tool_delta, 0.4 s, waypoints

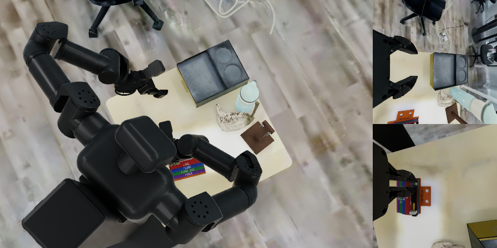R -56 1939 241, 0 100 0, 97 0 25, 11. L -106 1848 547, 46 86 23, 44 0 -90, 75. Camera 1981, 0 98 20, 100 0 0

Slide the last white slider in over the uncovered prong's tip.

R503505484500500500536 L500500500500500500501
